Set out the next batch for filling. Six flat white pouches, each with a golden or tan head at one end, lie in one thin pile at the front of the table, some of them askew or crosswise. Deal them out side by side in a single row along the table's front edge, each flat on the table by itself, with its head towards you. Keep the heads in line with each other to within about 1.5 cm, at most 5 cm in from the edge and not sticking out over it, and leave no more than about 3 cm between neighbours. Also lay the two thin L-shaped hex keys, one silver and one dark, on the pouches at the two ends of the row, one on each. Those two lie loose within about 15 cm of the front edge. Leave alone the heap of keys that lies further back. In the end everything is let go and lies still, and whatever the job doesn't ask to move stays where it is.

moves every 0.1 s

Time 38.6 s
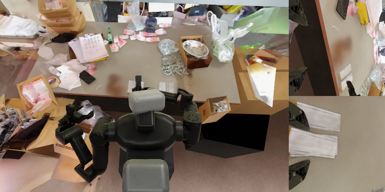C563 R484805423500580560600500500069e565741357 L390776366532558575592498462093e423757256

R497507500
R498503499
hold
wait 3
R500505505
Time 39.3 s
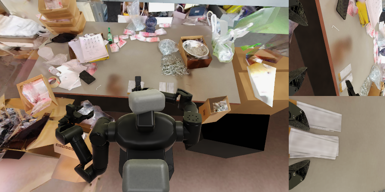C563 R483807423500580559600500500069e564741356 L390776366532558575592498462093e423757256

R500510510
R501507508
R501501503
R500499501500499500495
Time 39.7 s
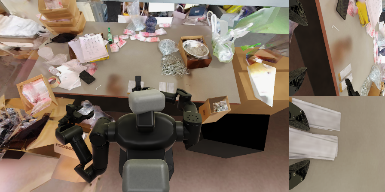C563 R483809425500581559600500500069e563741357 L390776366532558575592498462093e423757256

R500499500500499500495
R501499500500499500494
R500499500500500500494
R500499500500500500494
